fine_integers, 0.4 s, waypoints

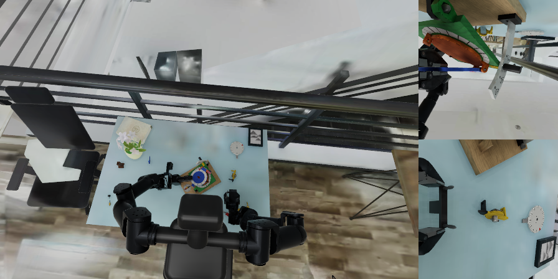R 235 -186 46, 65 -4 -76, 3 -100 8, 62. L 306 94 128, 16 -97 19, 6 21 98, 6. Camera 72 -22 1427, 37 1 -93, 8 -100 2
23468,-18604,4563,28883,881,10691,6191,30564,9436,12798,13644,1739,589,611

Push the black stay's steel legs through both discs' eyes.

25121,-20752,5343,29991,4309,2477,2130,30498,9361,12811,13640,1751,613,0
